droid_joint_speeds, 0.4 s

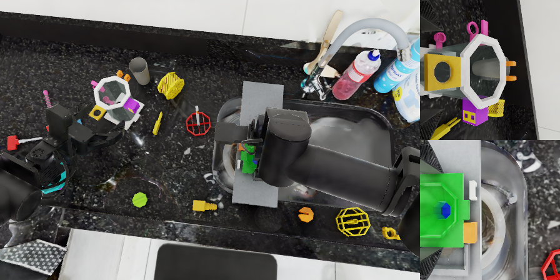R joints -57 -21 88 -93 4 71 56, 399 -61 16, 0 -1 -100, 100 -1 0, 96. L joints -6 67 -47 -85 59 -15 -4, 476 366 65, 80 -33 -50, -39 -92 -1, 102. Camera 160 48 884, 31 4 -95, 12 -99 0

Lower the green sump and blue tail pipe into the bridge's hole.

[0.03, 0.02, 0.00, 0.06, 0.00, -0.05, -0.03, 0.21, 0.00, 0.00, 0.00, 0.00, 0.00, 0.00, 0.00, 0.01]
